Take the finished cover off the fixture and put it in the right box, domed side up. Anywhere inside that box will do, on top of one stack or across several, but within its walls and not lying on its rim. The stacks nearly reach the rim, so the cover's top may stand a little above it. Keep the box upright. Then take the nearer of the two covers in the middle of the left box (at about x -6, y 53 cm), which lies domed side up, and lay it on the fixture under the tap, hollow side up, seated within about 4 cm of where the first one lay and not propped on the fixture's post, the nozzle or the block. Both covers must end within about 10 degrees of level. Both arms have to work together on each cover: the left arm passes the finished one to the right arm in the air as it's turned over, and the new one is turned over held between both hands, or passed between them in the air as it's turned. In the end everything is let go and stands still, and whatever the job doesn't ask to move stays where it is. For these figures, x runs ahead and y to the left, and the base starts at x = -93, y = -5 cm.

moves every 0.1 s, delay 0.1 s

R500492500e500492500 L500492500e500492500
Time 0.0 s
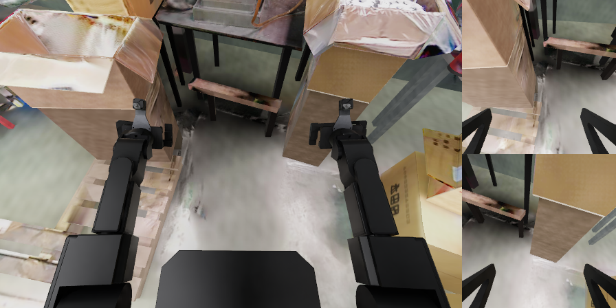C559 R578626351511551585599486496099e581605232 L439627350490553584599514503099e435605232

R497485500e498486500 L503485500e500486500
R497478500e498479500 L503478500e501479500
R497473501e499474500 L502473500e500474500
R497468501e499470500 L502469500e500469500
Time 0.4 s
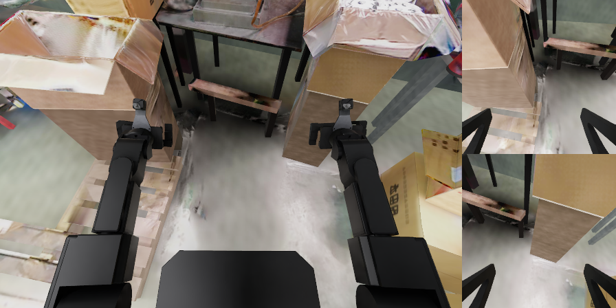C560 R575626351512551585599486495099e577606232 L436628351491553584599514502099e431606233

R497465500e498466500 L502465500e500465500
R497462500e498462500 L501461501e500462500
R497457501e498458500 L501457501e501458500
R498456501e498454500 L502457501e501454499
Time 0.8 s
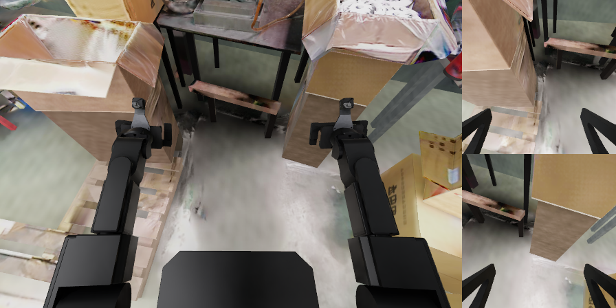C560 R575626351513552584599486493099e577607233 L436628353491555583599514501099e430607236

R499456502e498450500 L502457501e502450499
R498455502e497446500 L503458501e503446499
R498455503e496443500 L503457502e505443499
R497454503e495439500 L503456502e506439499
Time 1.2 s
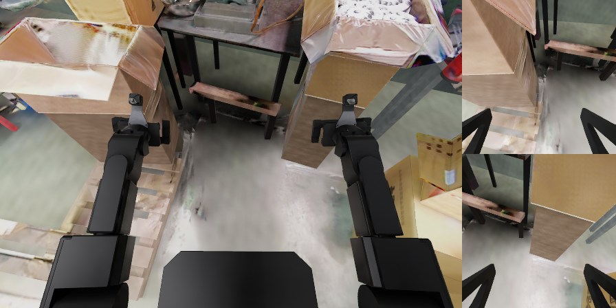C560 R572623349512552584599486494099e575607231 L433624349491555583599514502099e427607232

R498454504e494435499 L502455503e506435498
R497460504e493438499 L502461503e507439498
R497466504e492442499 L503468504e509442498
R498466503e491438498 L503466503e510438498
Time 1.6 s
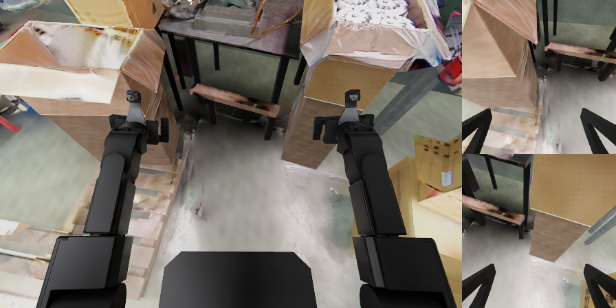C560 R576619349513552585599486494099e580606231 L437621350491554584599514502099e430605233

R498469502e492441498 L503470503e510441498
R498465502e491437498 L503465503e510437498
R498468502e491440498 L503469503e510440498
R498464503e491436498 L503464503e510436498
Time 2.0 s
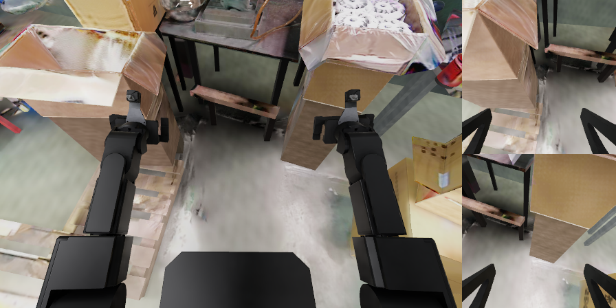C560 R576619351511552585599486495099e582605234 L437620350490555583599514503099e431605233

R498467502e491439498 L503468503e510439498
R498469503e491442498 L503470504e510442498
R498466503e491438498 L503467503e510438498
R498470502e491441498 L503469503e510441498
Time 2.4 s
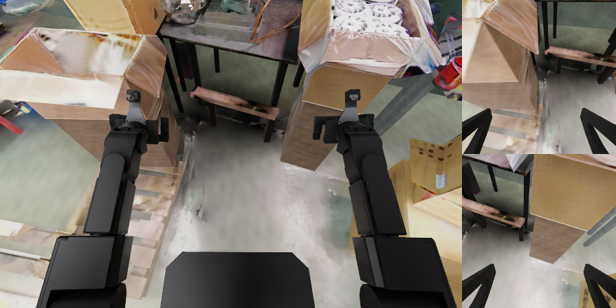C559 R576618347512552585599486495099e580605230 L436619347490554584599514503099e430604230

R498465502e491437498 L503465503e510437498
R498469502e491440498 L503469503e510440498
R498464503e491436498 L503465503e510436498
R498467502e491439498 L503468503e510439498
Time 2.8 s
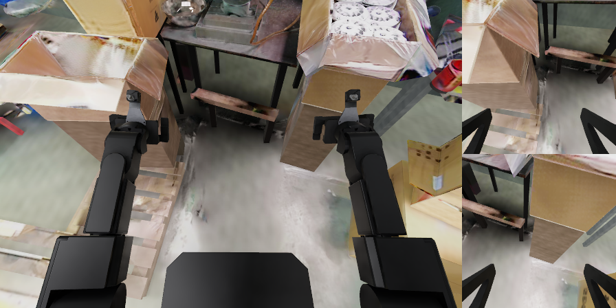C559 R577616351512552585599486495099e581603234 L437618351490555583599514502099e431603235

R498470503e491442498 L503471503e510442498
R498466503e491438498 L503467503e510438498
R498470502e491441498 L503470502e510441498
R499465502e492437498 L503466503e510437498
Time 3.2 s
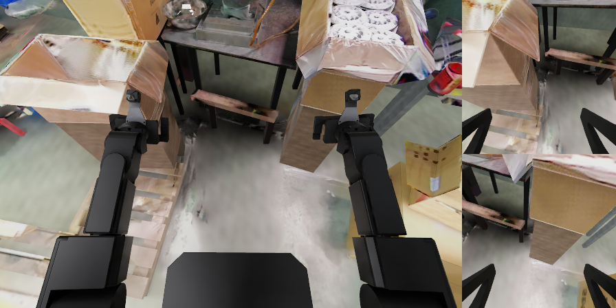C560 R577618352513552585599486493099e579605234 L437620354492554584599514501099e429605237

R498469502e491440498 L503469503e510440498
R498464503e491436498 L503465503e510436498
R498468502e491439498 L503468503e510439498
R498470503e491442498 L503471504e510442498
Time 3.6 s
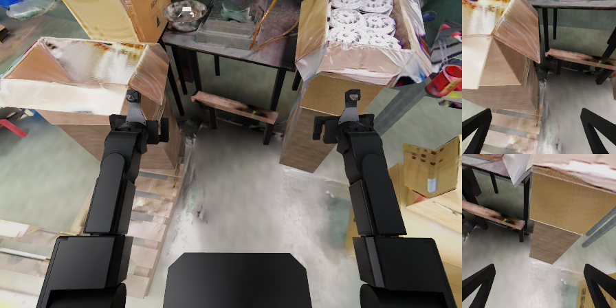C560 R578620350513552584599486494099e581607233 L438622351491555583599514502099e431606234

R498466503e491438498 L503467503e510438498
R499470502e491441498 L503470503e510441498
R498466502e491437498 L503465503e510437498
R498469502e491440498 L503469503e510440498
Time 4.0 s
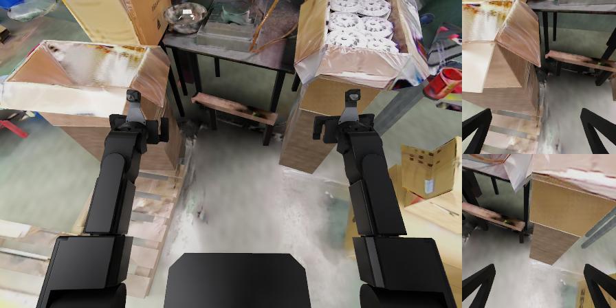C560 R578622355512552585599486495099e583608238 L439623355490554583599514503099e432608238

R498469502e491441498 L503469503e510441498
R498473502e491444498 L503473503e510444498
R498476502e491447498 L503475503e510447498
R499479501e491450498 L502478502e509450498
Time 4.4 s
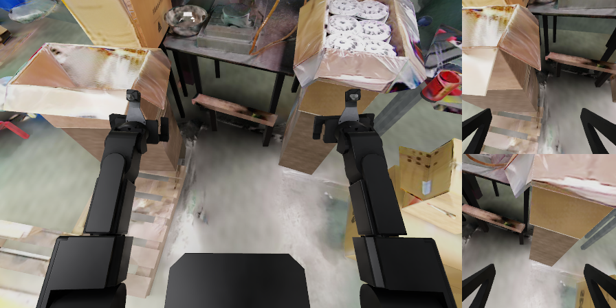C560 R576617350512550585599486494099e580605232 L437619351491553584599514502099e430604234

R498482501e491453498 L502481502e509453498
R498483500e492455498 L503483501e509456499
R499483500e493458498 L504483501e509459499
R498483500e493461498 L503482500e508461499
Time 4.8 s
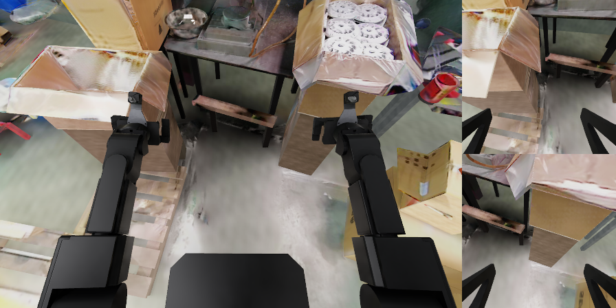C560 R578618353512551585599485495099e582603235 L439620353491553584599514502099e432603236

R498483500e493464498 L501482500e506464498
R498483500e493467498 L499483500e505467498
R498484500e495470499 L499484499e504469498
R499484499e497472499 L500484499e503472499
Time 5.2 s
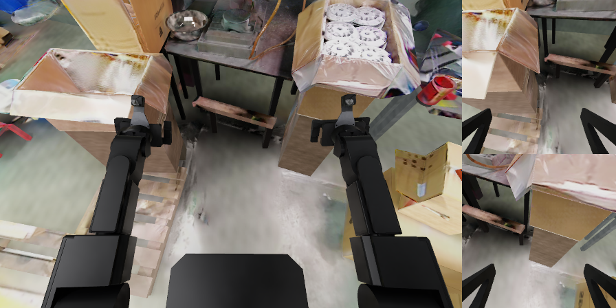C560 R579623350512551586599486495099e582605232 L440625350491553584599513502099e434605232

R499484499e498475499 L500483500e502475499
R499484499e498478499 L500484500e502478500
R500485499e499481499 L500484500e501480499
R500487499e499483499 L500486500e501483499
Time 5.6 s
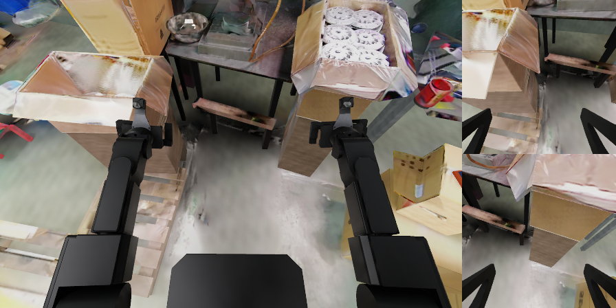C560 R579626351512551585599486495099e581606232 L441627351492553584599513501099e435606234

R500490499e499486499 L501488500e501486499
R500493499e499489499 L500491500e501489499
R500495499 L500494500
R500497499 L500496500
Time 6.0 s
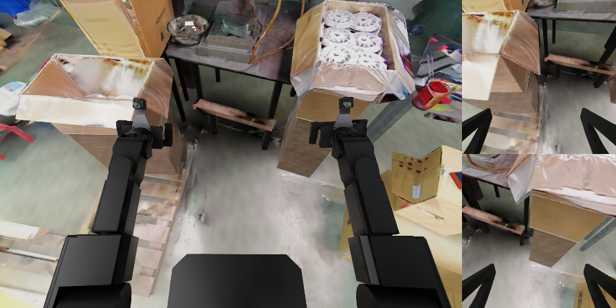C560 R577625350512551585599486494099e579605232 L439626351492554584599513501099e433605234

L500498500
L500498500
hold
hold
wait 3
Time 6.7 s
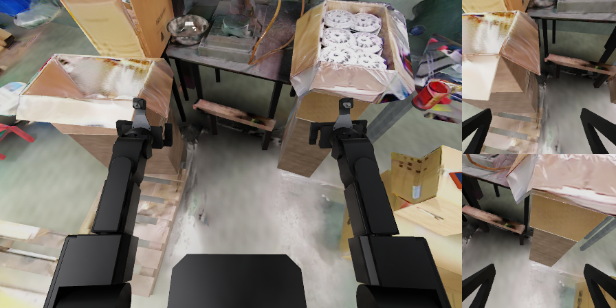C560 R577625350512551585599486494099e579605231 L439627351492554584599513501099e433605234

R500498500
R500498501
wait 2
R488486500502496503465 L508485503503505506460
R477472500504492505465 L516471505505510511460
R471463500506490506479 L522460507507513512460
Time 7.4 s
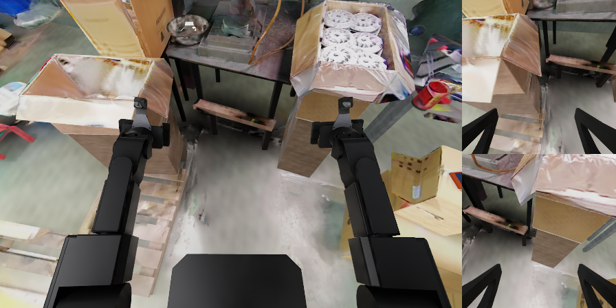C560 R573621350506550587599489499066e579605231 L442623352493551586598520496065e431605234

R471462500506490506500 L519458506508513514460
R470464498505489505500 L518457507508513514473
R470464497505489505500 L521456509508514514488
R470464496505489504500 L520455508509513514500
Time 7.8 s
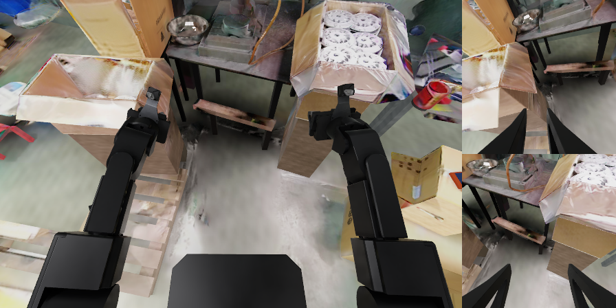C560 R562608349489544589599498513063e579605231 L450610353501543590590539481021e426603236

R471463495506489504500 L520458505509512514500
R470462493506488504500 L520461502508512515500
R471463491506488504500 L521463500507513515500
R471462490506488503500 L520463498508512515500
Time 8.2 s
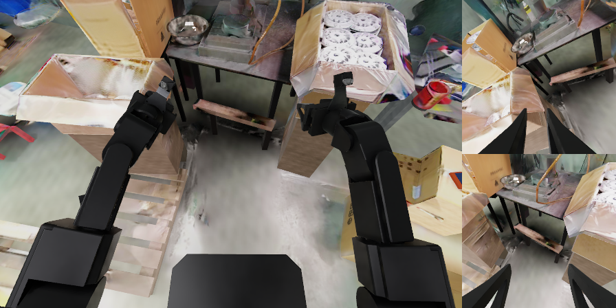C560 R548595345470537588595505531063e579605231 L458596354509534593574560470021e419599242

R473463489506489503500 L519464496508511515500
R474462487507488503500 L521468493507511515500
R474462485507488502500 L520468492508511516500
R477465484506488501500 L519470491507511515500
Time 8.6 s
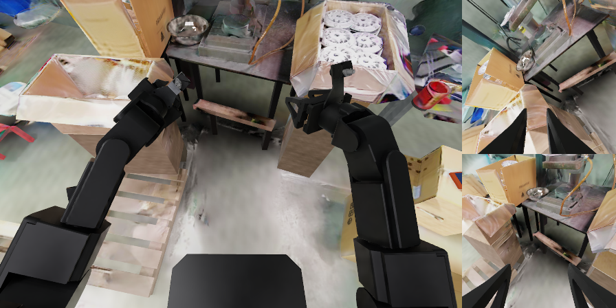C560 R538585339456530585590508544063e580605232 L465587351515530594557575467021e414595245

R477466484506488501500 L517473490507510514500
R486475490505492499500 L511479493506507510500
R485476488505492500500 L512482491505507510500
R483474483505490501500 L513481490506507513500
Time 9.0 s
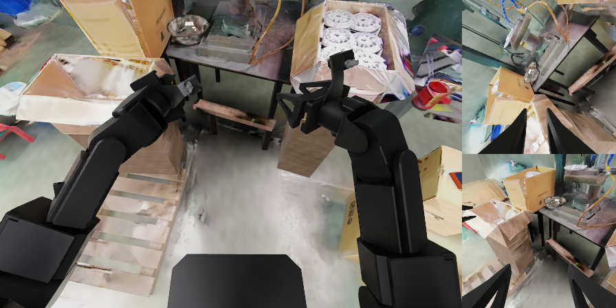C560 R530576333444525579583508556063e581605233 L470581348520527594541585467021e409592249

R486477486505492500500 L511481491505506510500
R487478485505492499500 L510482490505506510500
R484476481505490500500 L510483487506507513500
R487478484506492500500 L509485489505506510500
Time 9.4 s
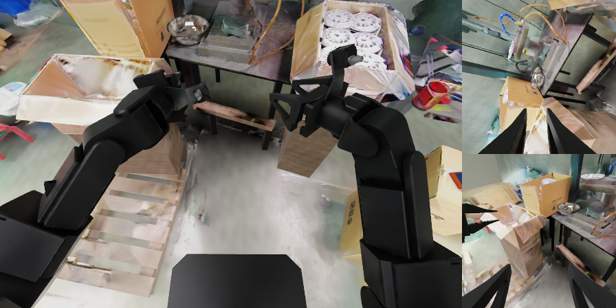C560 R524569326434520573575507566063e582604233 L474576344524525594524592470021e406588251

R487479484505492500500 L509484489505506510500
R487481483504491499500 L508486488505506511500
R487480483505492499500 L508485488506506511500
R493486491504495499500 L504489493504503507500
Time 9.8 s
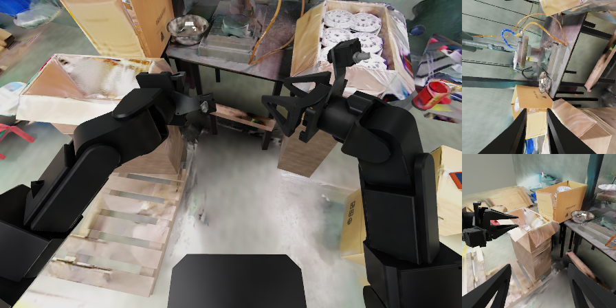C560 R519562319427516566568504573063e583604234 L476572340527522594508596474021e403585254

R493489492503495499500 L505492493503503505500
R494489492503495499500 L504492493503503505500
R494488492503496499500 L504492493503503506500
R495490493503496499500 L504491495503503505500
